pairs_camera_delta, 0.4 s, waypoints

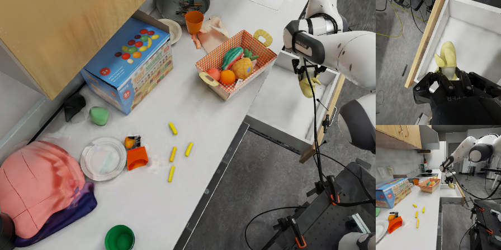R 489 -193 1116, 19 62 76, -97 3 22, 46. Camera 906, 0 -45 -89

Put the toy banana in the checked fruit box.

position x=-118 y=-1 z=-149 rotation rx=+9.8 ry=+2.8 rz=+19.1 grip=-39
